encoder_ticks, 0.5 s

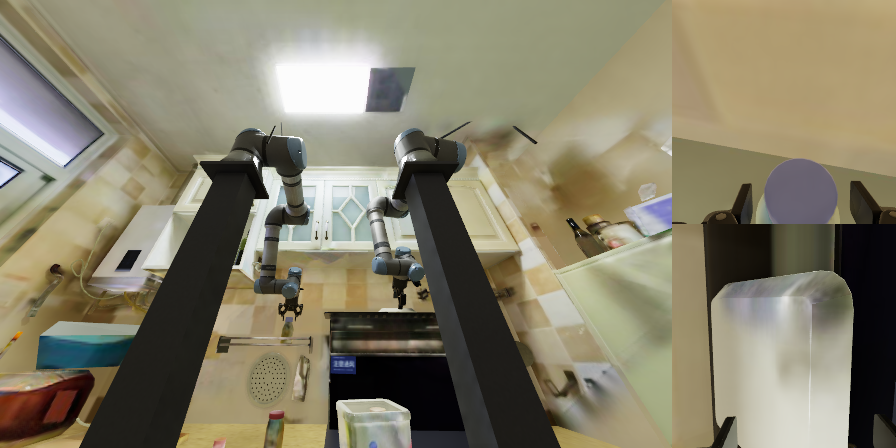R joints -79 -171 -107 57 82 96, 655 -354 524, 76 0 -65, -65 -1 -76, 87. L joints -86 -178 -73 26 96 -6, 814 259 464, 69 15 -71, 21 -98 0, 66. Camera -459 -25 305, 83 1 55, 0 -100 0
1148,104,834,2694,2979,3146,87,1072,20,1217,2344,3138,1981,66

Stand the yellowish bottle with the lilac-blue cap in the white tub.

1148,104,834,2694,2979,3146,88,1073,19,1220,2338,3137,1982,3
